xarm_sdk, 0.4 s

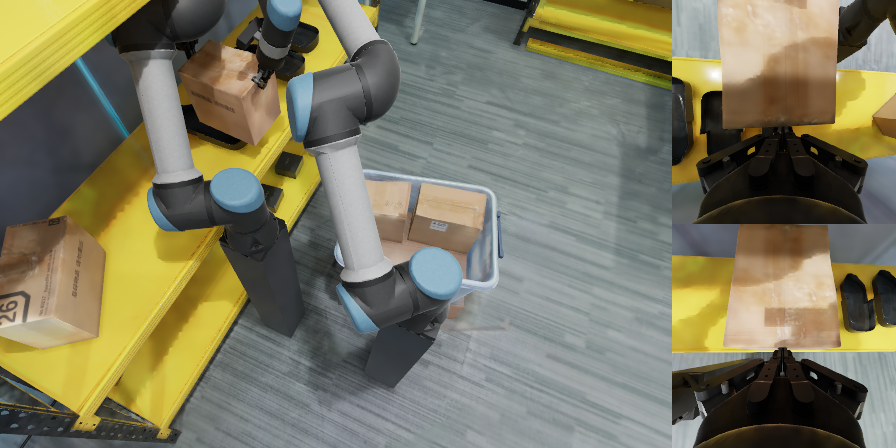R 342 380 295, 5 40 -92, 100 -2 5, 1. L 350 630 297, -19 -20 -96, -98 1 19, 1. Camera -393 -201 1076, 45 21 -87, 43 -90 0
right.set_servo_cartesian([342.0, 379.5, 294.6, 177.1, -23.6, 90.3])
right.set_gripper_position(11)
left.set_servo_cartesian([349.5, 629.5, 297.2, 169.0, -11.3, -88.6])
left.set_gripper_position(13)

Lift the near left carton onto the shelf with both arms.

right.set_servo_cartesian([234.4, 469.3, 294.1, 176.6, -29.9, 101.2])
right.set_gripper_position(0)
left.set_servo_cartesian([197.9, 711.2, 296.8, 168.4, -15.3, -77.6])
left.set_gripper_position(1)
